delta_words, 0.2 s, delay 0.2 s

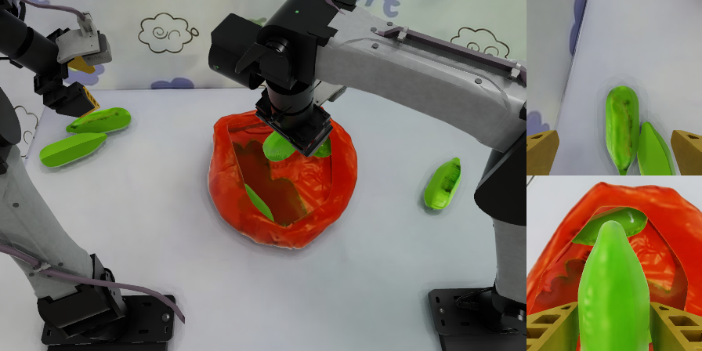R 63 491 334, 14 96 24, 74 6 -67, 48. L -302 526 450, 41 90 15, 29 3 -96, 85. Camera 644, 2 89 46, 100 -3 0

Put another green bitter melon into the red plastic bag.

R left 28 down 36 away 9 tipaway 3 cw 11 tipleft 3 close 11 L right 2 down 20 near 6 tipnear 2 tipright 2 close 1
